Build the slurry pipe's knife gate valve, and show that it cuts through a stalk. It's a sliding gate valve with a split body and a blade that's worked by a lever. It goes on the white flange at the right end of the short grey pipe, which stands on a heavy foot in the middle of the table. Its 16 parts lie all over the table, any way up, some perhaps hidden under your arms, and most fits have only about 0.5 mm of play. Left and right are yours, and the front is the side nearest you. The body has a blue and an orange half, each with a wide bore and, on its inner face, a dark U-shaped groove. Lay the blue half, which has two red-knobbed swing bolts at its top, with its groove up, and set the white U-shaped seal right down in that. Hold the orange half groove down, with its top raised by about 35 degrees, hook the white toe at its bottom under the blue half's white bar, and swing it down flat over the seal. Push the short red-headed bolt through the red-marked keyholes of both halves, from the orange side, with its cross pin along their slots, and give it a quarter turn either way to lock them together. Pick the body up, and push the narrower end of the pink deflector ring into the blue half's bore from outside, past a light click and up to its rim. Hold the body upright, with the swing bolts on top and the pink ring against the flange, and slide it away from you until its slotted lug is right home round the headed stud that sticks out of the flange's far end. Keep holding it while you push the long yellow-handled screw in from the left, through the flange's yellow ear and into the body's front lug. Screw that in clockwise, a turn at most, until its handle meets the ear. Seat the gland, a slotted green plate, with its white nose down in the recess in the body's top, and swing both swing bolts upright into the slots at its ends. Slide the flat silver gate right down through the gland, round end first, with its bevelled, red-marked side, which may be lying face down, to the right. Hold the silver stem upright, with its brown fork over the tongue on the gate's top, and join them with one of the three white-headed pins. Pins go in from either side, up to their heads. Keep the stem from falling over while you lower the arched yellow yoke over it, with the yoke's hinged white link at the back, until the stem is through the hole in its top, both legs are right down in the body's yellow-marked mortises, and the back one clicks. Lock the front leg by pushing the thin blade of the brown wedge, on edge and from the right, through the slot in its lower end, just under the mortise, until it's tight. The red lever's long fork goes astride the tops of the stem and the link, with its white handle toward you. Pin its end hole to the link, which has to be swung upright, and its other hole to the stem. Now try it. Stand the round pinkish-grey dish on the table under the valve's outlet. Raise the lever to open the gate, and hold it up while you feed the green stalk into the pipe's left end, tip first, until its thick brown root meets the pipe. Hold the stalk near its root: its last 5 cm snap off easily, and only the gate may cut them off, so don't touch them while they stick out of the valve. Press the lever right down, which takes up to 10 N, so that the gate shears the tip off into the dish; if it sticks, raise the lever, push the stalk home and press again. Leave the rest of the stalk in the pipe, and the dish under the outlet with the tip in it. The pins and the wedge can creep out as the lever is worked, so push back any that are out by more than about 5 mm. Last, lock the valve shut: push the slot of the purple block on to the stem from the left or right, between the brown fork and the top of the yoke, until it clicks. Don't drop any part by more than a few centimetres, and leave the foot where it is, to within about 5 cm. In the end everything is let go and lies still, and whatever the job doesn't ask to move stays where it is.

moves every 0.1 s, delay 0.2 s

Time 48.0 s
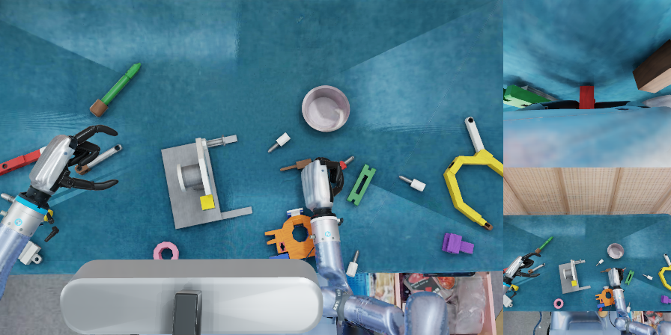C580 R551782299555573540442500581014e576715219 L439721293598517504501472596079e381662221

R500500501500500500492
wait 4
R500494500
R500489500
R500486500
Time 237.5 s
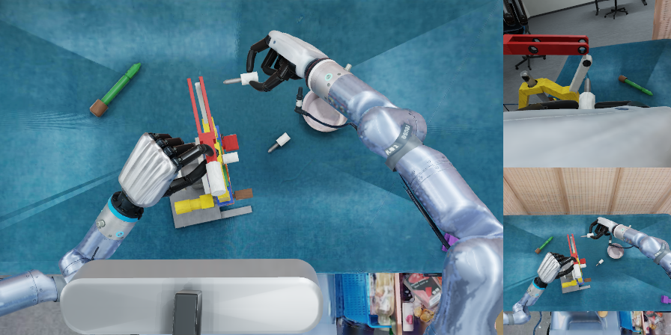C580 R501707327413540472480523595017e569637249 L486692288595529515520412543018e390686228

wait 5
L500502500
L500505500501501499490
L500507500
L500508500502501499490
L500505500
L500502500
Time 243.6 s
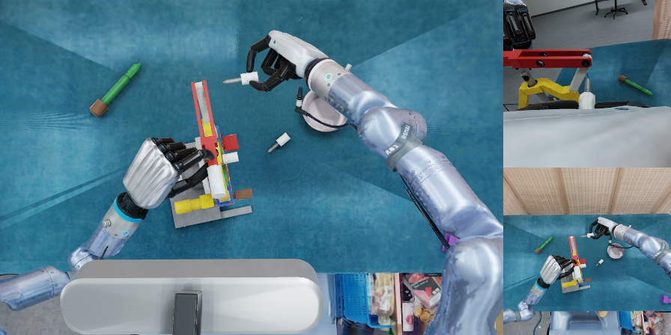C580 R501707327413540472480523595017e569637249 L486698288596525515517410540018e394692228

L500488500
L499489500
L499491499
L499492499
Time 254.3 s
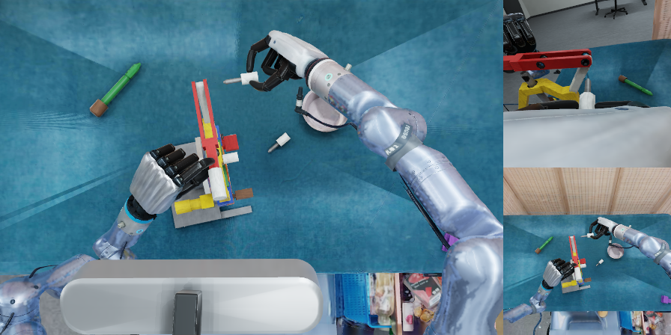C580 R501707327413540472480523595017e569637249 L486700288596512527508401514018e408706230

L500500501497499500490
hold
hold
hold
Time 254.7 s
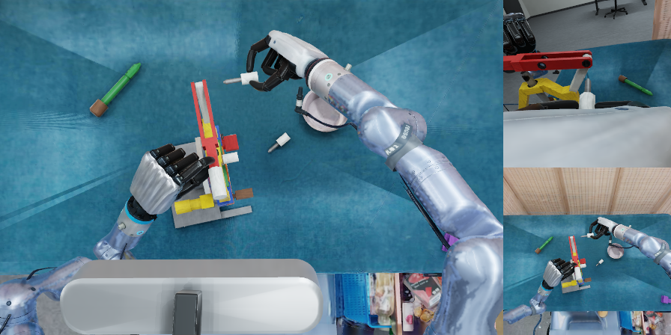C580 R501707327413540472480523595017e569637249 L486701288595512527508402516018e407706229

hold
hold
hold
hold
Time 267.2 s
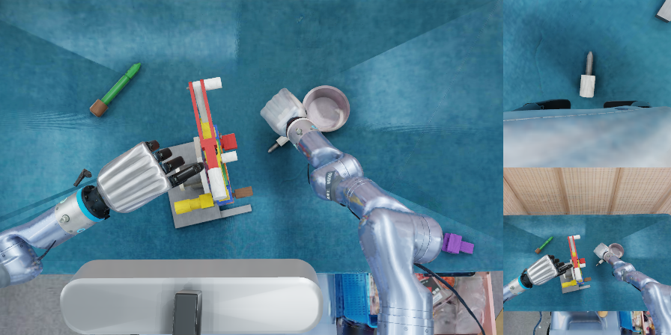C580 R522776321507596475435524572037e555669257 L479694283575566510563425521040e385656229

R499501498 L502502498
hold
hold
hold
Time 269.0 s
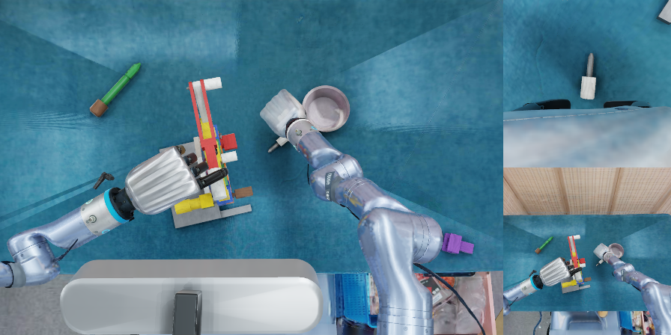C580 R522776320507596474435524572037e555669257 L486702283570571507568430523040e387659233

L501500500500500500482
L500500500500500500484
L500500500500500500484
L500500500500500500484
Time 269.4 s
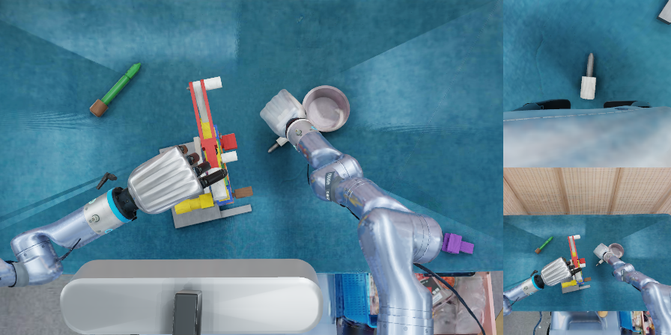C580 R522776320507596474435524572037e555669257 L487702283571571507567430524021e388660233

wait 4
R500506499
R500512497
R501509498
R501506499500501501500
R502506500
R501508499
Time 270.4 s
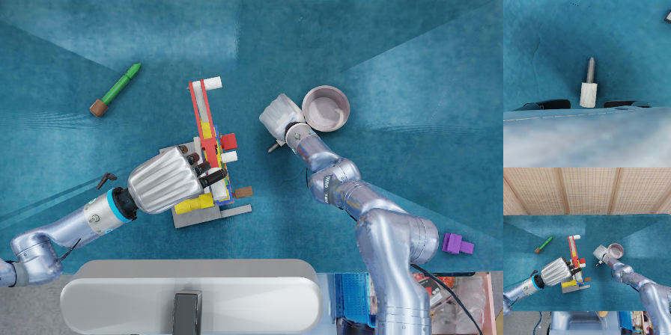C580 R521780319507596474435524572037e555672257 L487702283571571507568430524021e388660233

R500505500
R500504501
R501505500500501500500
R501506499
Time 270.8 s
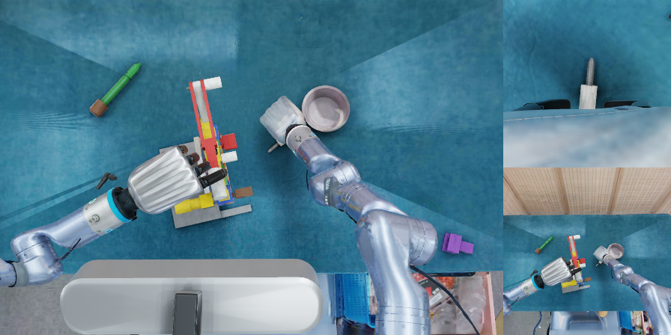C580 R521782318506596474435524572037e555674257 L487702283571571507568430524021e388660233

R501507499
R501504501500501500460
R502501501500501500460
R502499502500500500489
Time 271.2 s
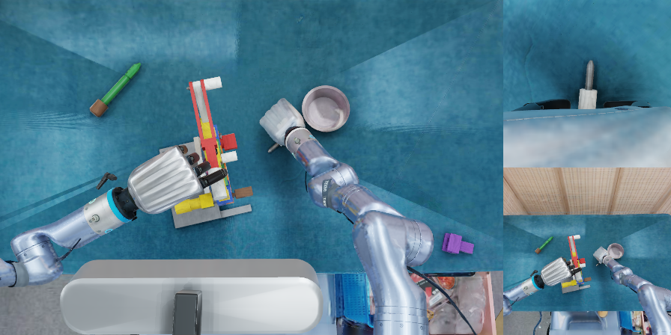C580 R521785317506596473436524573027e555676256 L487702283571571507568430524021e388660233

R501499501500500500489
R501499502500501500489
R501499502
hold
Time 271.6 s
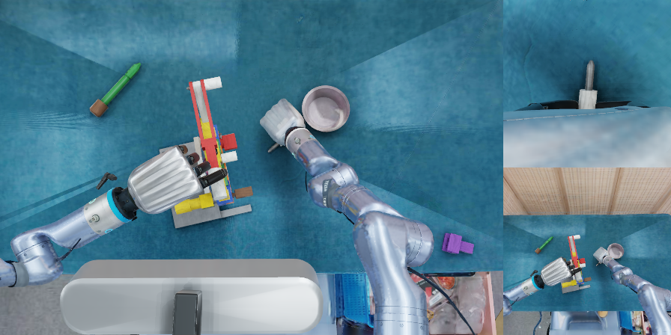C580 R521785317505596473436524573017e555677256 L487702283571571507568430524021e388660233

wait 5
R500497500 L501498498
R500494500 L501497497
R500493500 L501495497499500499490
R500494499 L501496498
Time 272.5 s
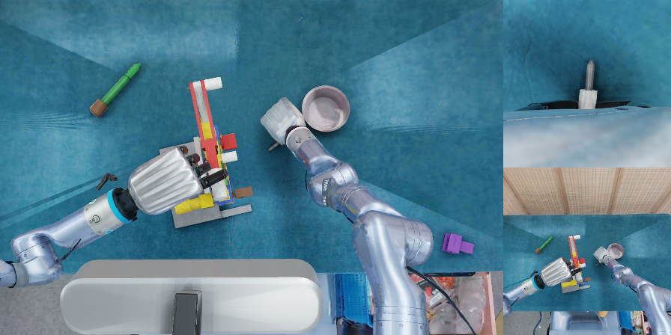C580 R522784318505596473436524573017e554676256 L487702282571571507568430524021e388660233

R500494499 L501497497
R500493499 L501498496
R500492499 L501499495501500501490
R500493499 L501499496
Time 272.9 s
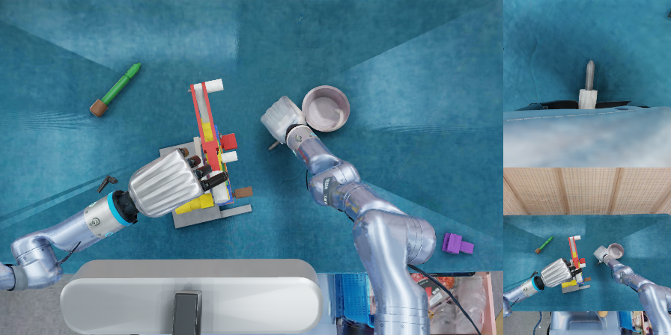C580 R522781318505596473436524573017e554673257 L488701281571570506567430524021e387659232

R500497499 L501500495502500500490
L501500494
L502499492502500500490
L502500492
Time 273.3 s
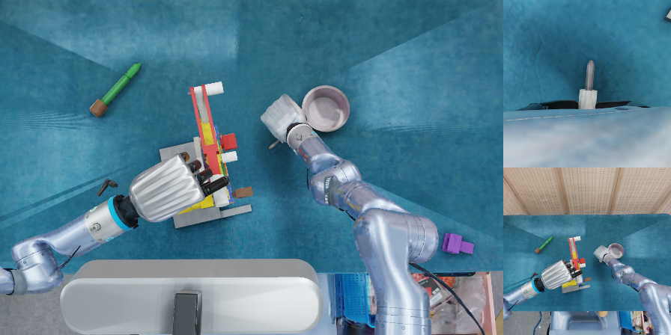C580 R522779318505596473436524573018e554670257 L488701279570571508568430523021e387659232

L501501493502500500490
L501501494
L502500493502500500490
L502501492
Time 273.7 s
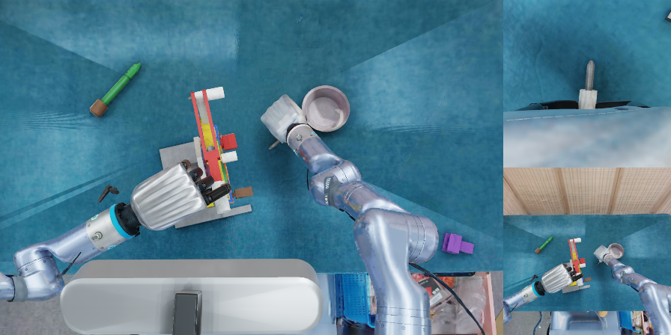C580 R522779318505596473436524573018e554670257 L488701277570571510568430521021e386660231

L502501492502500500490
L502501493
L502502493502500500490
L502502494
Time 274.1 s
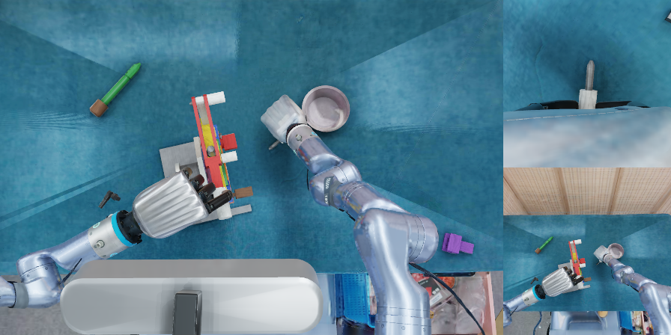C580 R522779318505596473436524573018e554670257 L489701274569571512568430519021e385662230

L502502493501501500490
L502502492502501500490
L501502493
L501500496
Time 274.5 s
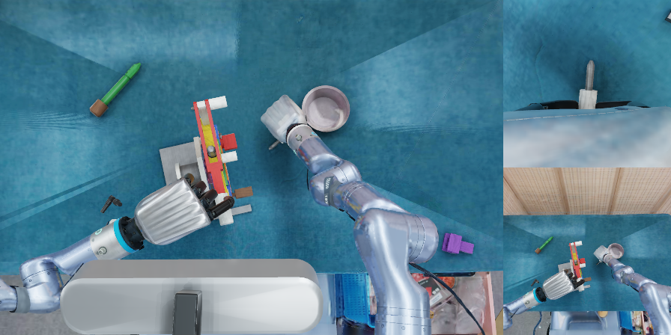C580 R522779318505596473436524573018e554670257 L490702272569571514569430517021e385663229

hold
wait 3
L500503499502499501490
L500506499504499502490
L501505499503500502490
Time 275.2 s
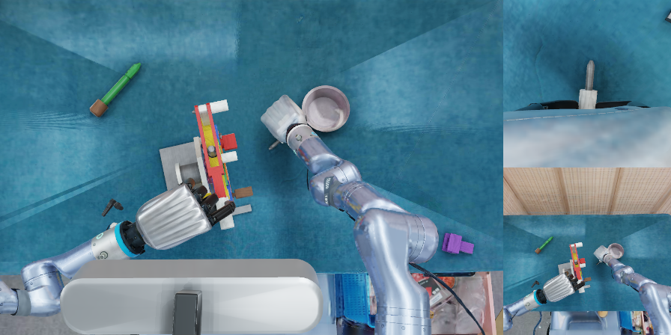C580 R522779318505596473436524573018e554670257 L490703271569571515569430516021e385664229

L500505500503500501490
L500506500504500501490
L500505500503500501490
L500505500503500501490
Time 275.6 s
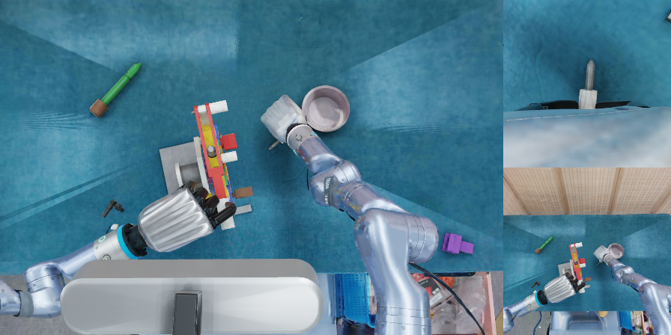C580 R522779318505596473436524573018e554670257 L490705270567572519571430513021e385666229

L500506500505500501490
L500505500503500500490
L500505500503500500490
L500506501504500501490
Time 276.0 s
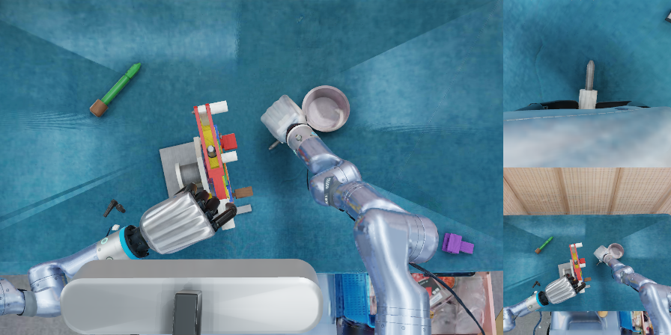C580 R522779318505596473436524573018e554670257 L490707271566572522572431510021e385669229

L500505500503500501490
L500505500503500501490
L499506501505500501490
L499505501503501500490
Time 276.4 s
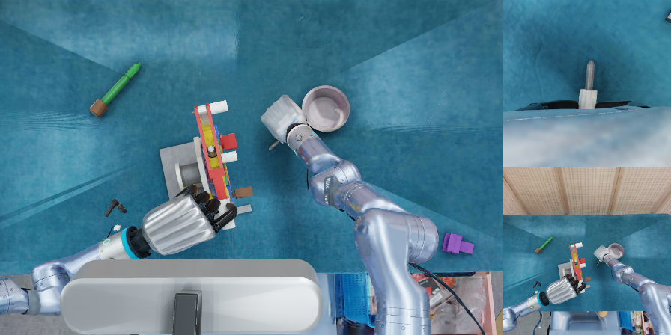C580 R522779318505596473436524573018e554670257 L490709271565571526572431507021e386672229

L500505500503501500490
L500506501504500501490
L501504500503500501490
L500505501503500501490
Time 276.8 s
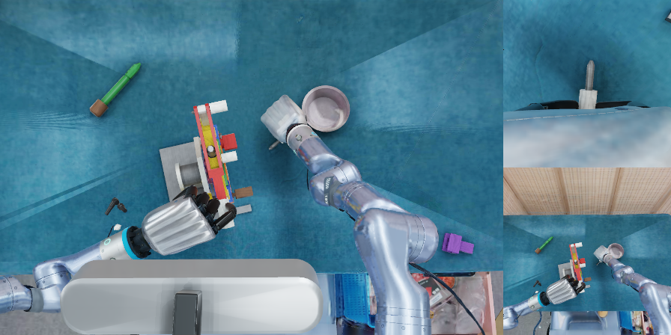C580 R522779318505596473436524573018e554670257 L490711271565570529573431503021e386674229

L500506501505500501490
L500505501504500501490
L500505501503500500490
L499506501504500501490
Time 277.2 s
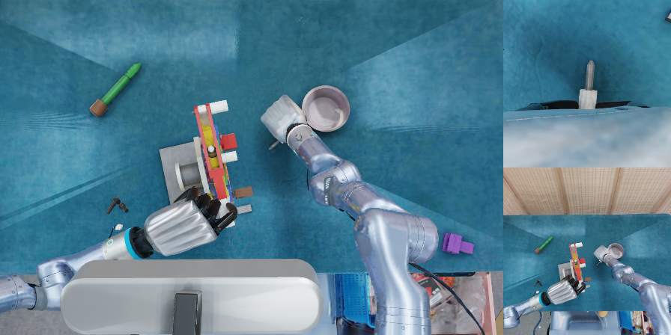C580 R522779318505596473436524573018e554670257 L490713272564570533574433499021e387677229

L499505500503500501490
L500505501503500501490
L500506502504500501490
L500504501503501501490
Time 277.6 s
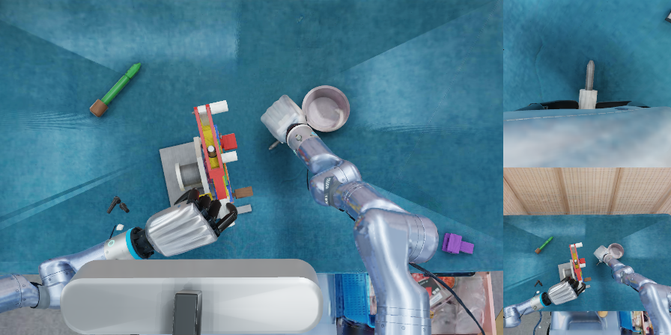C580 R522779318505596473436524573018e554670257 L490715272563569536575433496021e388679229

hold
hold
hold
hold
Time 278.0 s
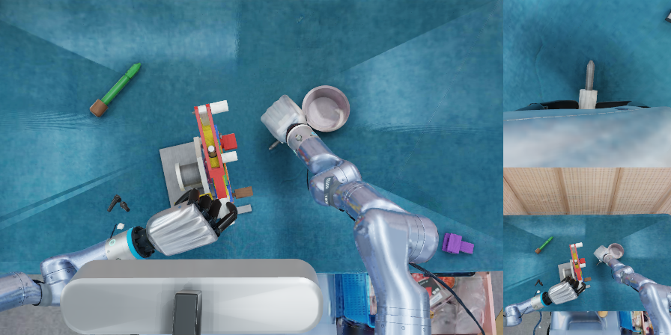C580 R522779318506596473436524573018e554669257 L490717273563568538575434494021e388680230

R499490499501501500490
R498479497501503501490
R495455494503506502490
R494438490503508503490
R491429489505509504490
R491430486505511505490
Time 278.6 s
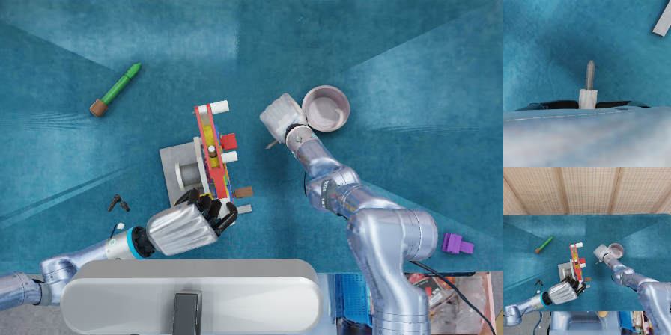C580 R520767316501597475441521578018e549656257 L490717272563568538575434494021e388680230

R488432482505512507490
R487432482506512508490
R484434480508511508490
R481434479509511509490
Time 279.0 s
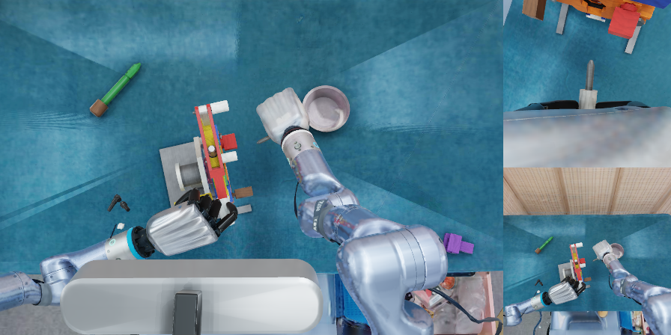C580 R515739310489598482453510588018e542631248 L490717272563568538575434494021e388680230

R478446479507509509490
R476457482506507509490
R481474486504504507490
R486484491503502505490
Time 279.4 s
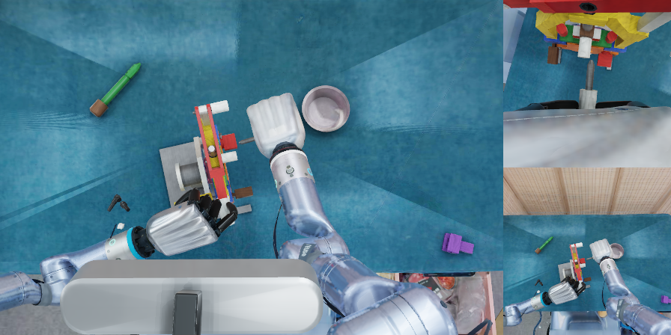C580 R507715302475597496466496594018e536615234 L490717272563568538575434494021e388680230

R493494496
R496497499
hold
hold
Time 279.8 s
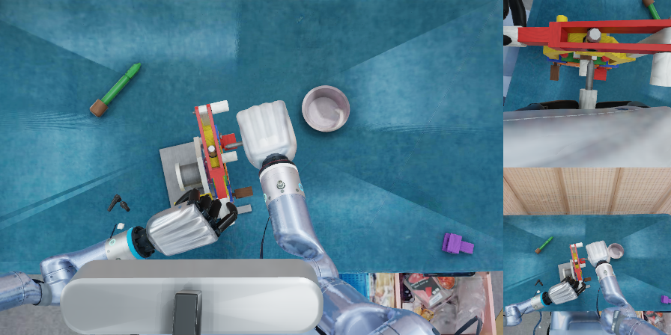C580 R503709299470595500469491595018e534612229 L490717272563568538575434494021e388680230

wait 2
R498500499499500501490
R497500498499500502490
R496500498499500503490
R497500498
R498501499
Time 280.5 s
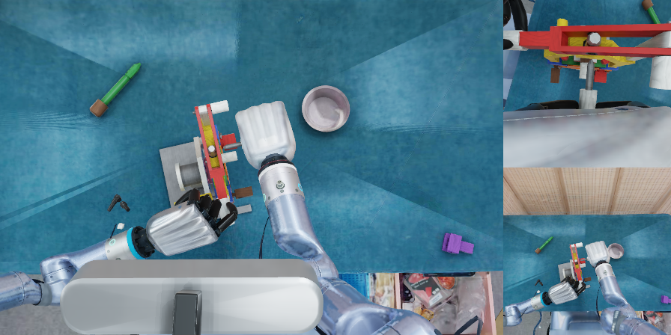C580 R502709299468595499470491595018e535611229 L490717272563568538575434494021e388680230

hold
hold
hold
hold
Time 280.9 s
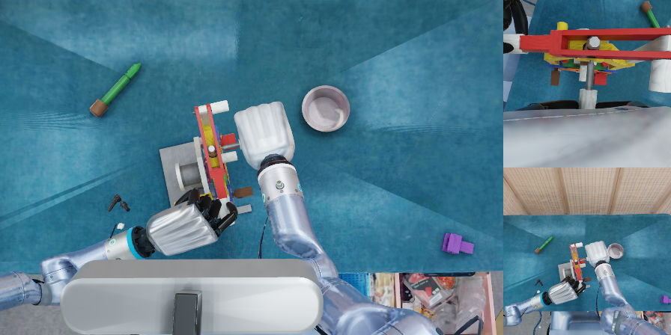C580 R501709298467594498470491595018e535611229 L490717272563568538575434494021e388680230

hold
R500500499500500502490
R501500499500499503490
R502501499
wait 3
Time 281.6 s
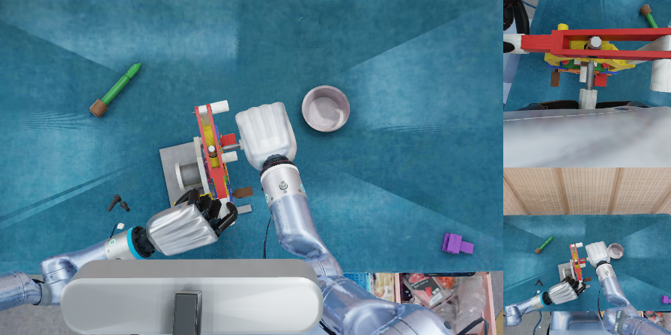C580 R502709298465594498469490595018e537612230 L490717272563568538575434494021e388680230

hold
hold
R500499500500500501490
R499499500
R498499500
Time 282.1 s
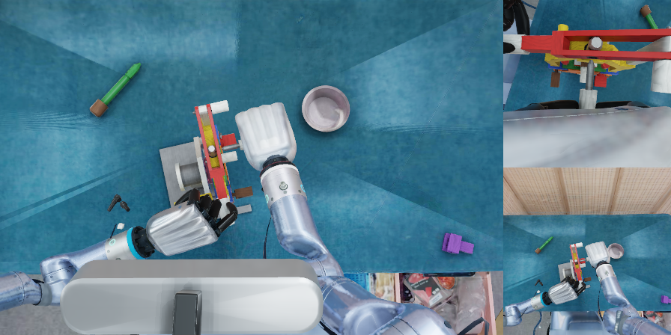C580 R501709298464593498469490595018e537612230 L490717272563568538575434494021e388680230

R497499499
R495499499
R495499499
R494500499
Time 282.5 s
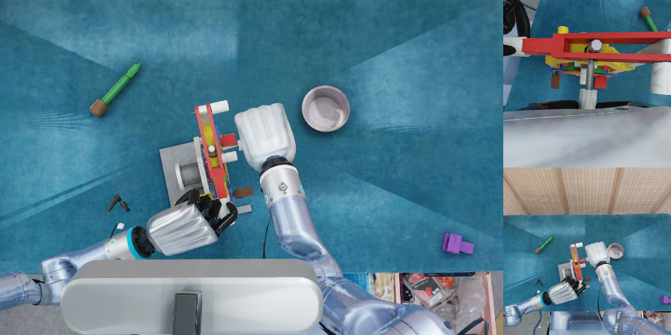C580 R501709298464593498470490595018e536612230 L490717272563568538575434494021e388680230

R493500499
R493500499
R493499499
R494499499
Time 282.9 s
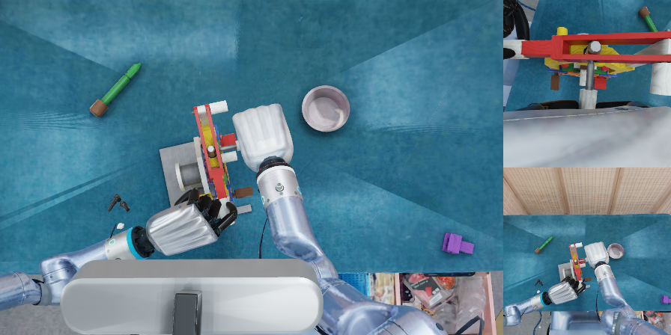C580 R500709298464593498470490595018e535612229 L490717272563568538575434494021e388680230

R493499499
R494499499
R495499499
R497499499
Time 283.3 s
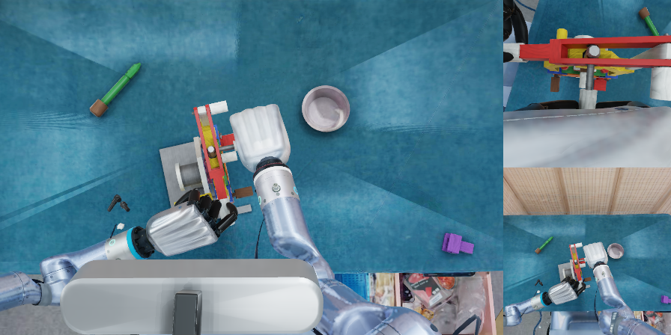C580 R499709297464593498470490595018e534612229 L490717272563568538575434494021e388680230

R497499499
R497499499
R497499499
R497500499
R500500500
R500500500
hold
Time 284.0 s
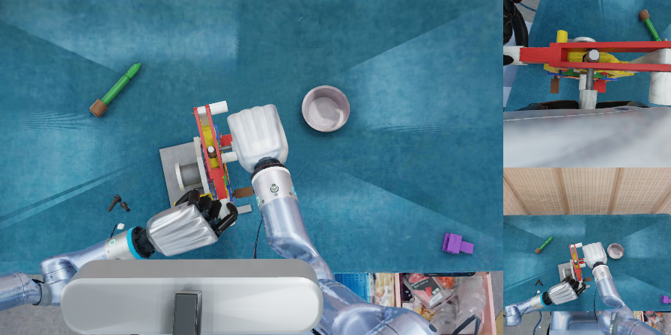C580 R498709297464593498469490595018e534612229 L490717272563568538575434494021e388680230

hold
hold
L500501500500500500530
R501501501 L500500500500500500530
R500501501500501500514 L499500500500500500520
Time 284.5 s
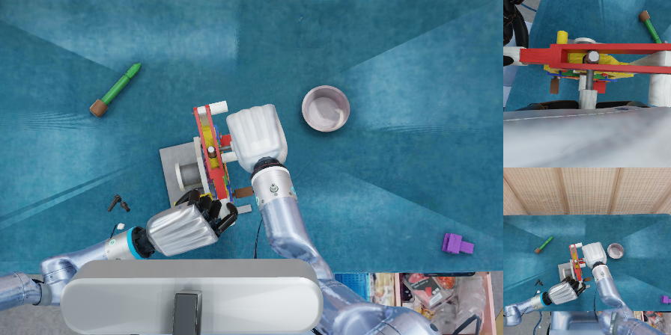C580 R498709297464593498469490595018e534612229 L490717272563568538575434494021e388680230

R500500501500501500510 L500500499500500499506
R498500500500500500508
R497500500
R495500499
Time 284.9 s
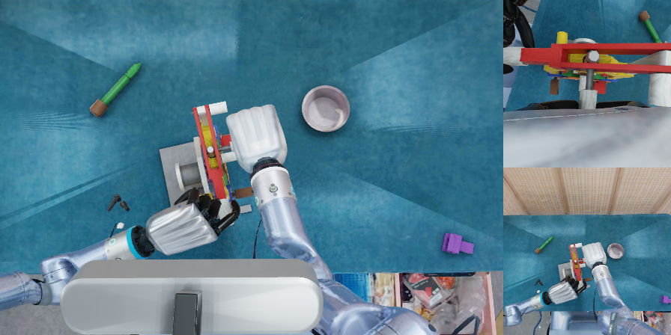C580 R498709297463593498470490595018e534612229 L489717273563568538575434494039e388680230

R494501499
R494501499
R495501499
R495501499
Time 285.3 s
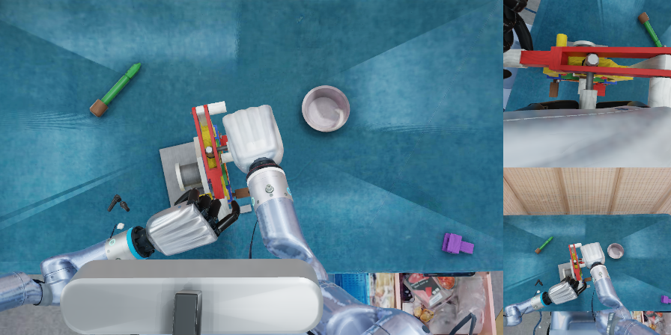C580 R496709297463593498470490595018e532612229 L489717273563568538575434494039e388680230

R494501499
R495501499
R496501499
R496501499
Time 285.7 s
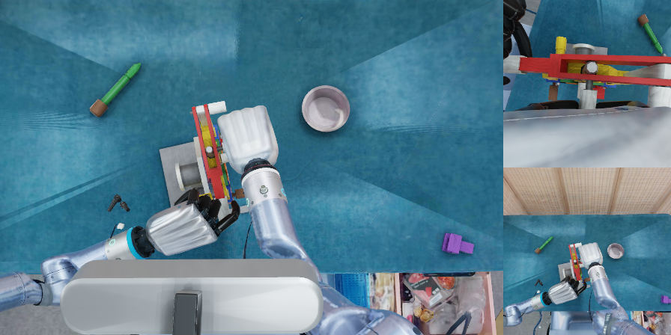C580 R494709297463593498470490595018e531612228 L489717273563568538575434494039e388680229

R496501499
R497501499
R498501499
hold
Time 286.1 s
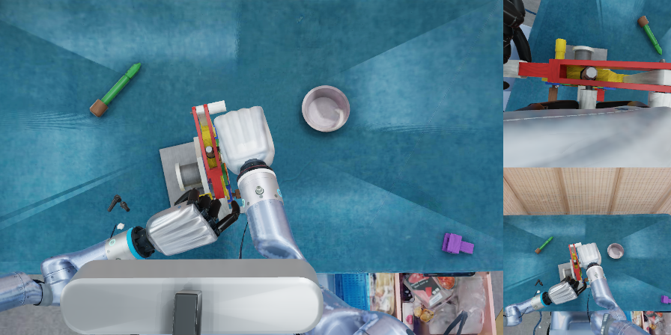C580 R493709296463593498470490595018e530612228 L489717273563568538575434494039e388680229

hold
hold
hold
hold
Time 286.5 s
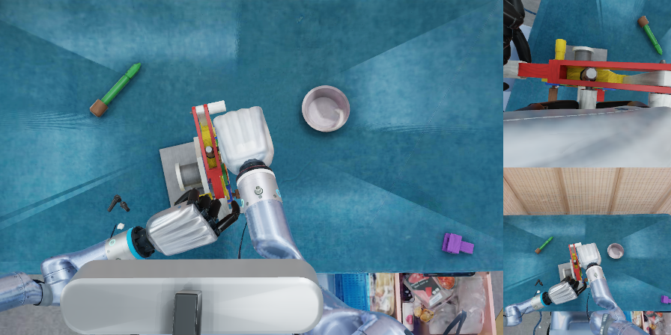C580 R493709296463593498470490595018e529612228 L489717273563568538575434494039e388680229

R499500499
R498500499
R497500499
R496500499
R497500499
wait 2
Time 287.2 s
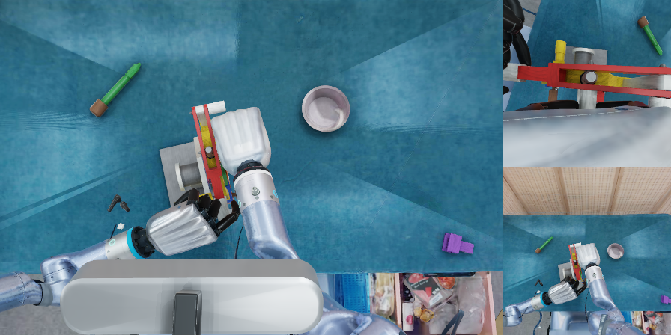C580 R492709296464593498470490595018e529612227 L489717273563568538575434494039e388680229

hold
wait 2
R499500500500500500523
R499500500500500500523
R502499501501501500513
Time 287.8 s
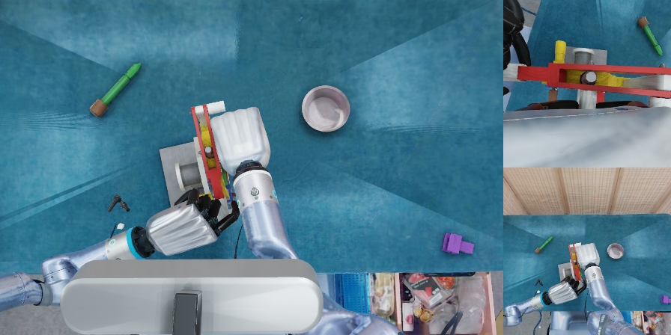C580 R491709296464593498470490595023e528612227 L489717273563568538575434494039e388680229

R502499502
R502500501
hold
hold
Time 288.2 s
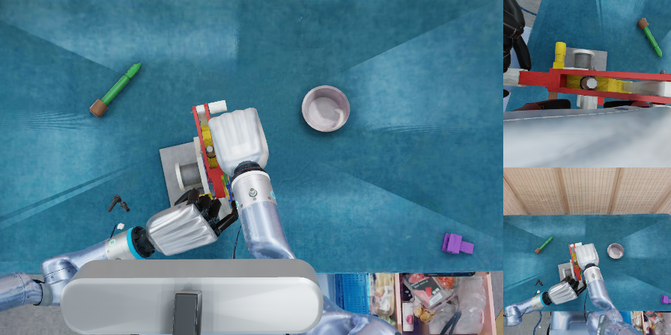C580 R491709296463593498470490595037e528612227 L489717273563568538575434494039e388680229

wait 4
R504492500 L495494496
R507484500 L489488493
R508478501 L486485492
R507478501 L486485493
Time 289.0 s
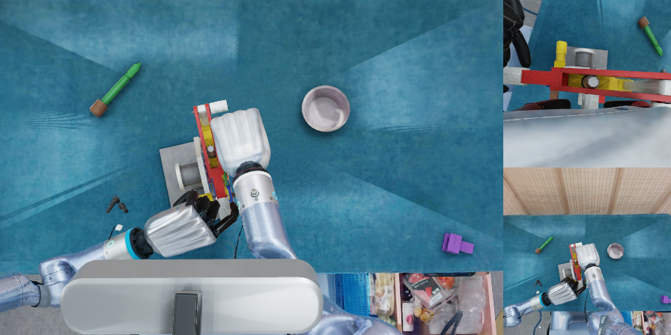C580 R492707296464593498470490595037e529611226 L488715271563568538575434494039e387679229

R513488504499500501500 L485489498496498502500
R519496508498500502500 L484494504492497503500
R537513515497502503496 L473495512482492505505
R549524522497502504500 L463492517474489506505
